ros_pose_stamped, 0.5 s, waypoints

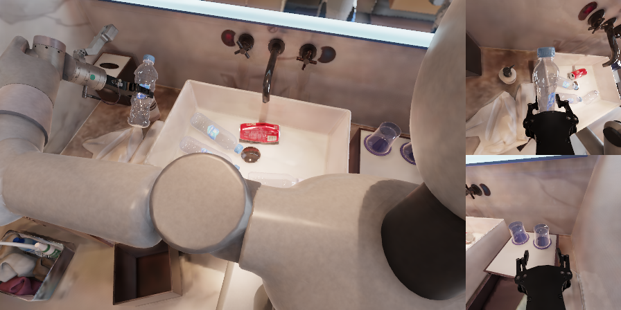R 356 -337 195, 93 22 -29, 23 -97 0, 71. L 386 566 250, 49 -40 -78, -10 -91 40, 44. Camera -95 159 804, 51 13 -85, 24 -97 -1
right_pose: {position: {x: 0.3556, y: -0.3373, z: 0.1945}, orientation: {x: -0.797, y: -0.091, z: -0.593, w: 0.067}}
right_gripper: {position: 0.0706}
left_pose: {position: {x: 0.3864, y: 0.5665, z: 0.2501}, orientation: {x: 0.942, y: 0.005, z: 0.259, w: 0.213}}
left_gripper: {position: 0.0442}

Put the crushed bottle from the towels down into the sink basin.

left_pose: {position: {x: 0.4591, y: 0.2588, z: 0.3251}, orientation: {x: 0.914, y: -0.292, z: 0.184, w: 0.213}}
left_gripper: {position: 0.0000}
